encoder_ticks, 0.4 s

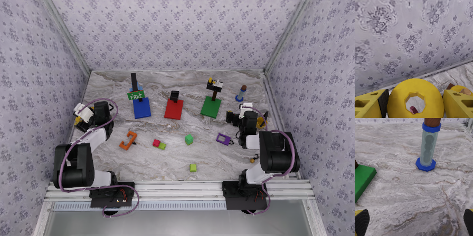R joints -3 88 21 41 2 -1, 379 -331 70, 89 -9 -45, -8 -100 4, 93. L joints 2 79 33 10 -57 -33, 307 470 144, 37 87 -32, 92 -39 2, 54. Camera -169 -1 957, 50 0 -86, 0 -100 -1
2013,3052,2282,2518,2074,2037,93,2071,2951,2426,2156,1399,1668,54

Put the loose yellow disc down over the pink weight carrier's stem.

2013,3052,2282,2518,2074,2037,93,2089,2946,2414,2156,1443,1680,41
